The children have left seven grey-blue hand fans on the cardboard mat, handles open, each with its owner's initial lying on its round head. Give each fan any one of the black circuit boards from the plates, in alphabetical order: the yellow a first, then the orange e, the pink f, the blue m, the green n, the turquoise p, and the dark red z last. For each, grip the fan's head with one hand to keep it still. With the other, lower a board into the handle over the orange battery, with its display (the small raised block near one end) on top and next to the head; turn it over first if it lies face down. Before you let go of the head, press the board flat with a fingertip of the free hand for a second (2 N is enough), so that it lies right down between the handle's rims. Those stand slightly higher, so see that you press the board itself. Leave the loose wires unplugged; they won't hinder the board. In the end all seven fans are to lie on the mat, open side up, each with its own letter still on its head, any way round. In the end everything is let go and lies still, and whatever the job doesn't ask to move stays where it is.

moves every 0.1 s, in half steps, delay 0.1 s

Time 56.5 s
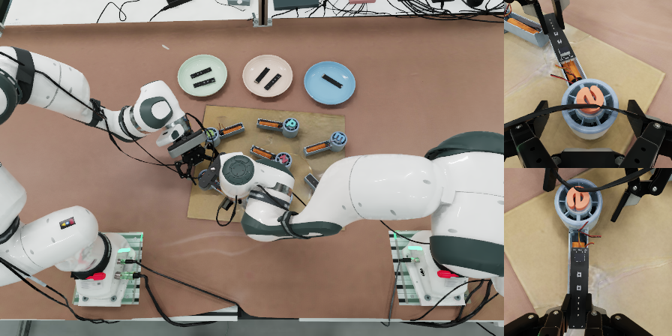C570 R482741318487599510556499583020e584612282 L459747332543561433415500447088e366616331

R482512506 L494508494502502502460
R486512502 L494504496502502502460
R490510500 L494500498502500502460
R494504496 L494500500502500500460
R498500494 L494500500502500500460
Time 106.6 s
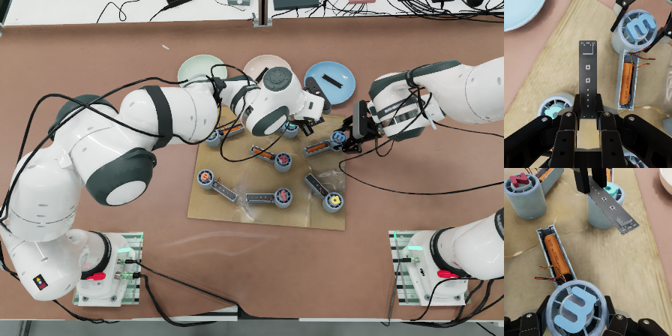C570 R571749370439579507511499599060e625597309 L545733371534593512539498408019e433622308

R502514496 L508538420506518500490
R502514496 L503546446506514500490
R502514496 L499540472504510500490
R502514496 L498532484504506500490e500510514
R502514496 L498516490504504498490
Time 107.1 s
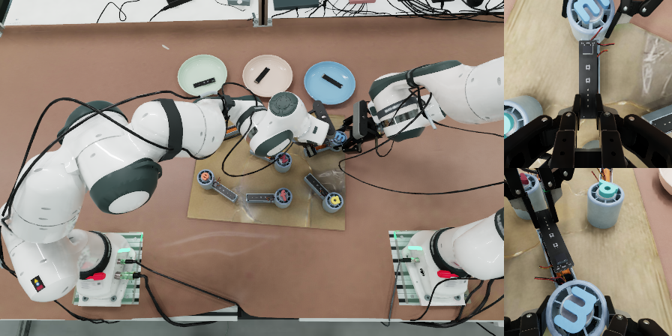C570 R571749370439579507511499599060e625597309 L547743362533594511532499405019e435623306

R502514496 L500500492
R502514496 L500490492
R502514496 L500486492
R502514496 L500486490
R502514496 L498488490
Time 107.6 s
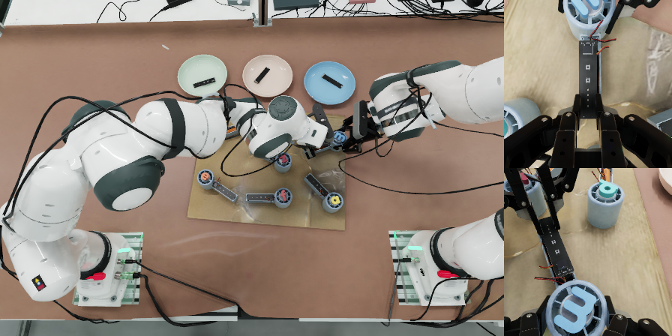C570 R571749370439579507511499599060e625597309 L548743362534593511531500405019e435624307

R502514496 L494490492
R502514496 L490492494
R502514496 L488494494
R502514496 L488496496
R502514496 L492496496
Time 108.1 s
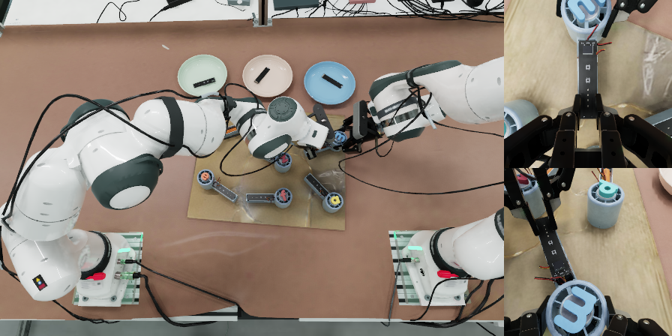C570 R571749370439579507511499599060e625597309 L548742361535593511532500405019e435624308

R502514496 L494496498
R502514496
R502514496
R502514496
R502514496 L502502502
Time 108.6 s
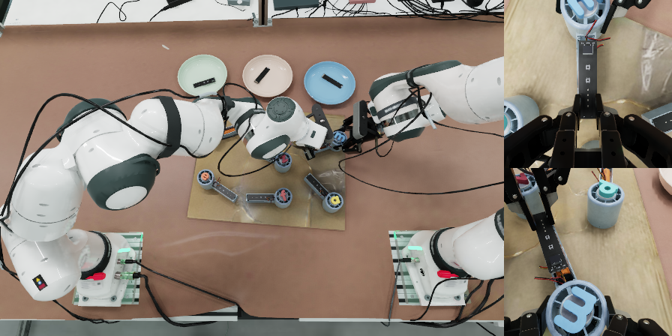C570 R571749370439579507511499599060e625597309 L547742360535593511532500405019e434623307

R502514496 L502502502
R502514496 L502502502
R502514496 L502502502
R502514496 L502502502
R502514496 L502502502
R502514496 L502502502
R502514496 L506504502
R502514496 L508504502
R502514496 L514508504
R502514496 L520510507500498500490
R502514496 L522514509
R502514496 L524518509
R502514496 L524518509
R502514496 L524518509
R502514496 L522514509
R502514496 L522512507
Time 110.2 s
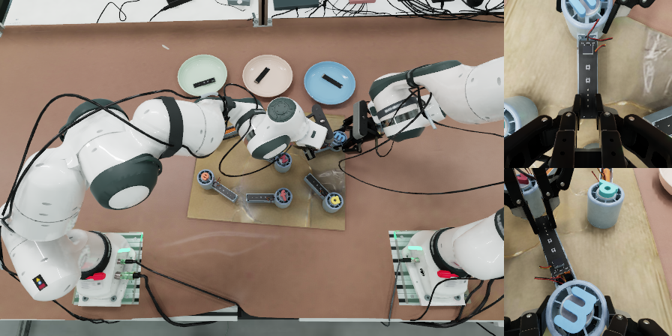C570 R571749370439579507511499599060e625597309 L547743361535593511532499405019e435624308

R502514496 L520508507
R502514496 L520508507
R502514496 L520508507
R502514496 L520508507
R502514496 L518508504
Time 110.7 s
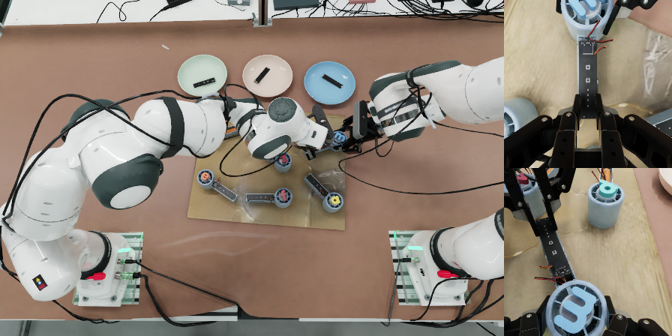C570 R571749370439579507511499599060e625597309 L548744361535593511532499405019e435625308

R502514496 L512506504
R502514496 L504504504
R502514496
R502514496 L496498502
R502514496 L498496500
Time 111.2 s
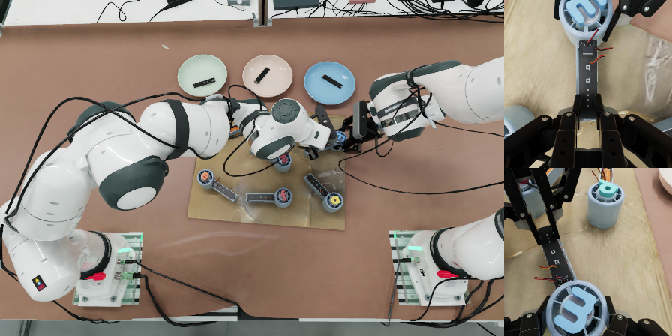C570 R571749370439579507511499599060e625597309 L550745362535593512532500405019e437627308

R502514496 L498498500
R502514496
R502514496
R502514496
R502514496
R502514496
R502514496
R502514496 L498496498500498500514
R502514496 L498496498500498500512
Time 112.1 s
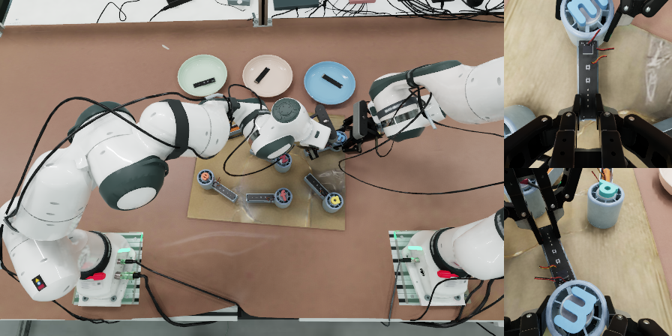C570 R571749370439579507511499599060e625597309 L550745362535593512533500405019e437627308

R502514496 L498490498500498500512
R502514496 L498484498500500500506
R502514496 L496484500
R502514496 L494486502
R502514496 L488490514
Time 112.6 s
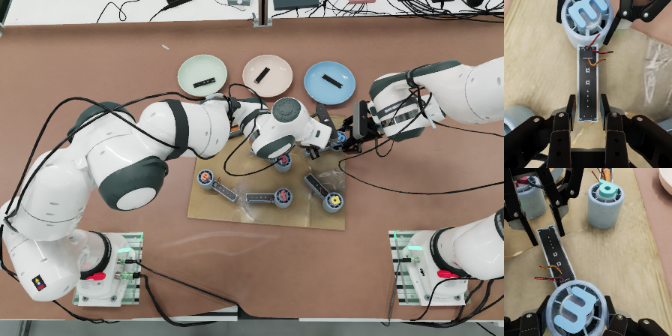C570 R571749370439579507511499599060e625597309 L551743362535593512533500406031e437627308

R502514496 L483494526
R502514496 L483496526
R502514496 L485498522
R502514496 L490504512
R502514496 L494510502
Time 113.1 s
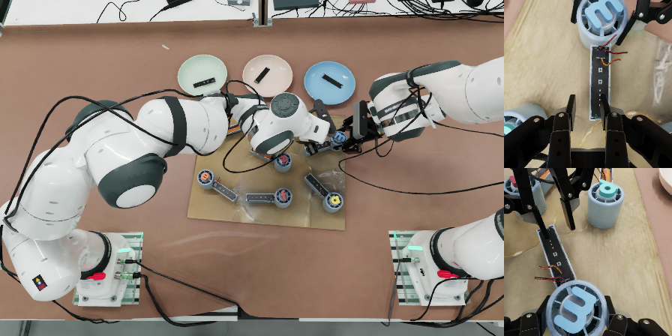C570 R571749370439579507511499599060e625597309 L549743366535593513535500406031e436626309

R502514496 L496514498
R502514496 L498516498
R502514496 L498520498
R502514496 L498524498
R502514496 L500522500
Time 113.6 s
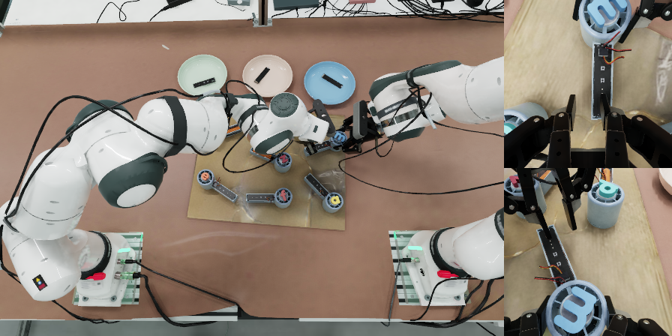C570 R571749370439579507511499599060e625597309 L548744366534593513535500406031e436627309

R502514496 L500520500
R502514496 L502516502
R502514496 L504514502
R502514496 L504514502
R502514496 L504514502
R502514496 L504514502
R502514496 L504514502
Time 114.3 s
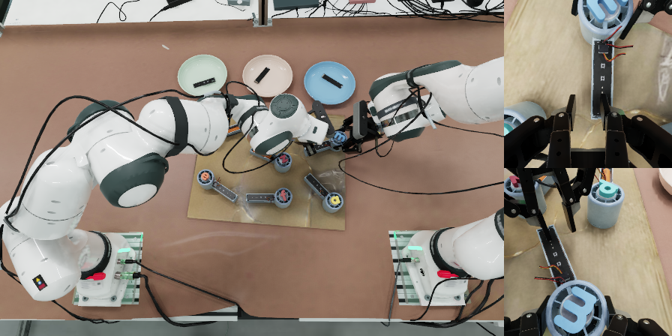C570 R571749370439579507511499599060e625597309 L548745366534593512534500406031e436627309

R502514496 L504514502
R502514496 L502514502
R502514496 L502514502
R502514496 L502514500
R502514496 L500512500
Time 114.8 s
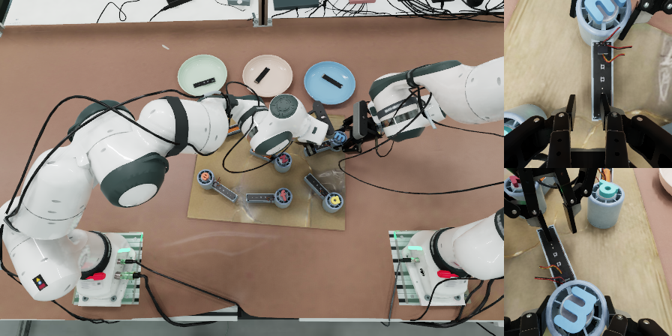C570 R571749370439579507511499599060e625598309 L549745366534593512533501405031e436627310

R502514496 L500512500
R502514496 L500512500
R502514496 L500512500
R502514496 L500512500
R502514496 L500512500
R502514496 L500512500
R502514496 L500512500
R502514496 L500512500
R502514496 L500512500
R502514496 L500512500
R502514496 L500512500
R502514496 L500512500
R502514496 L500504500
R502514496 L500496500
R502512496 L500470500
R502510496 L498446502
R502504496 L487414520498494500500
R502500496 L473388533498490502500
R502500496498498498529 L444382571496480504515
R502500496498498498529 L419386600494472506515
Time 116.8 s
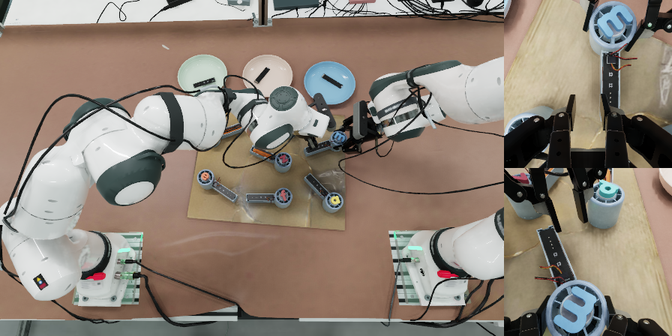C570 R571749370439579507511499599060e625598310 L548736372535593515535501406031e434625311

R502496496498498498529 L401414627494464504514
R502490498498498500521 L392440641494458504500
R500458508500498500508 L394464645494456502500
R502428512 L400476643494456502500
R503386526502498510500 L408482642494456500500
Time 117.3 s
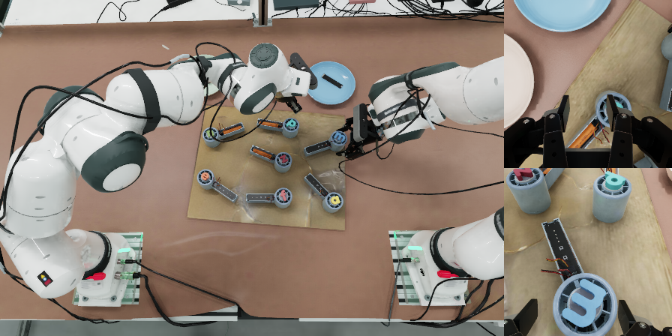C570 R572751368440580505510501600088e626597308 L528726402528593522555503417046e427622316

R503346538503498520500 L414486646494456498500
R501324556505496534500 L420506646496456496500
R502318568505496544500 L424524646496458496500
R502350562503496542500 L437556630496462494500
R503386556501496534500 L447580617496466494500
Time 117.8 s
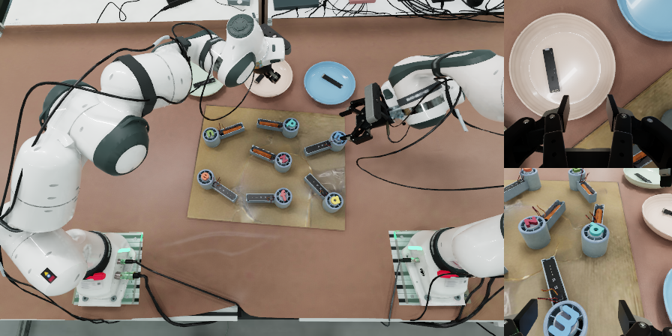C570 R571727377425566505508501600088e632593300 L508730430522593528574503432046e424629324

R499428540501494520466 L468586589496472494500
R493456526502494510466 L482582570498478494500
R494470516502494502467 L501556544500484494500
R494478514502494500484 L511530528502488494500
R496478514502494500500 L516502516502490494500
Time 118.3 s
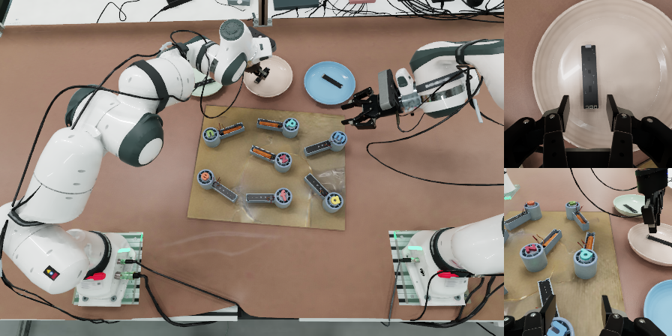C570 R571721380419558505508502600054e635592299 L501749442519594529580502441046e425644332

R496478514502494500500 L516484510500492494500
R498480514 L512474506500492494500
R500486510 L510474504500494496500
R502492506 L508476502500494496500
R504496502 L508478502500494496500
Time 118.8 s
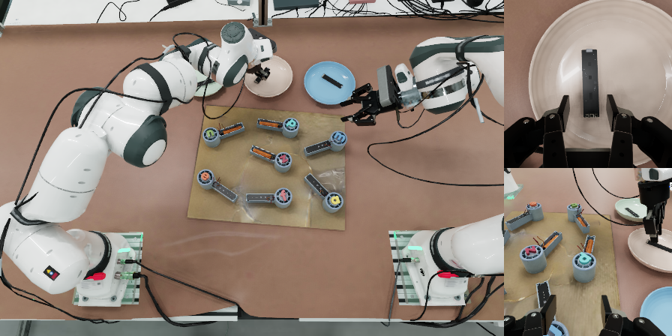C570 R570718382419558503505501600054e635592299 L503749443521593530581501441046e426646333

R504498498 L506482500500494498500
L502486498
L500490496
L498494496
L494496496
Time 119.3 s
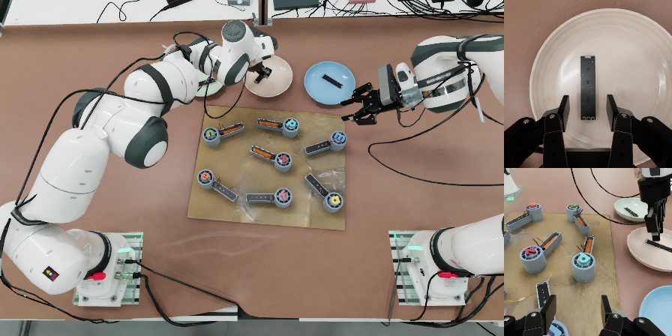C570 R571718383419558503505502600054e635592299 L504747444521593531582501443046e426646332

L494498496
L494500496
L494502494
L496502494
L496502496
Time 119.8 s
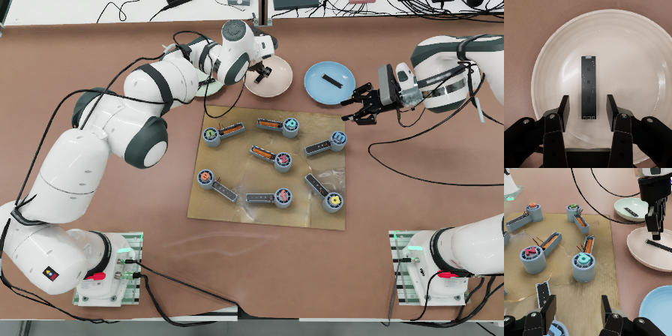C570 R571718383419558503505502600054e635592299 L503747444520593531582501443046e426646332

L496502496
L498500496
L498500496
hold
hold
hold
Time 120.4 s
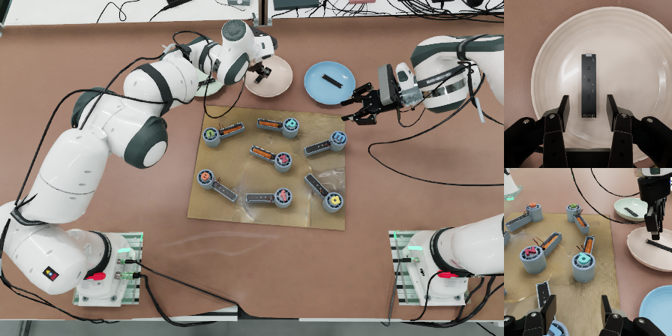C570 R571718382419558503505502600054e635592299 L503747443520593530582501443046e426646332

hold
hold
hold
hold
hold
hold
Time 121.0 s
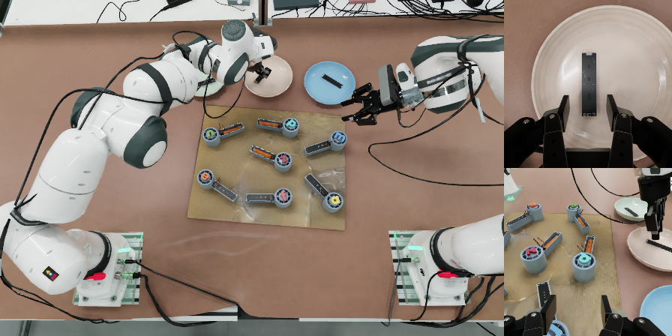C570 R571718382419558503505502600054e636592299 L503747443520593530582501443046e426645332

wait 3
L502510502
L500518500
L500536502500502498500
L500552502
L502550506
L504544510
